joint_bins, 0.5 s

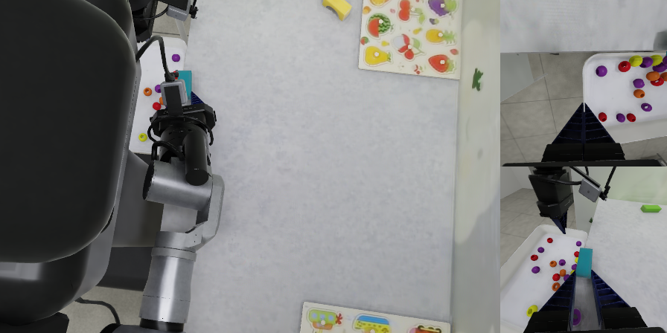R joints -32 -15 82 -95 -45 35 -119, 58 214 23, -23 78 -58, 96 28 0, 30. L joints 61 34 5 -121 47 49 104, -48 354 -25, 9 -13 -99, 1 -99 13, 2. Camera 230 -78 923, -2 17 -98, 99 12 0

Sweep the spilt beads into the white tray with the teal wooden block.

129 126 122 115 134 138 137 0 128 128 128 128 128 128 128 0
